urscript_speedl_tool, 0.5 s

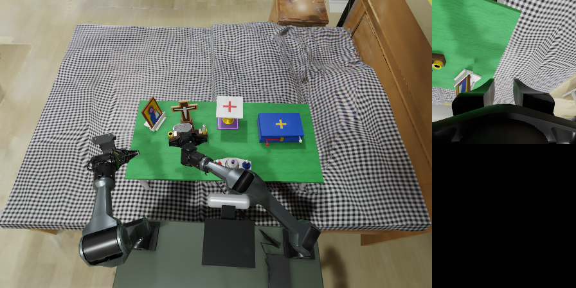R -113 1010 591, -10 64 77, -99 0 -13, 24. L -357 887 419, -16 85 50, -95 -1 -30, 26. Camera 1347, 1 88 47, 100 -2 0

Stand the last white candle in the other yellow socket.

speedl(in_tool([0.020, -0.002, 0.035, 0.00, 0.02, 0.00]), a=5) # right
rq_move(188) # right
speedl(in_tool([0.000, 0.000, 0.000, 0.00, 0.00, 0.00]), a=5) # left
rq_move(177) # left
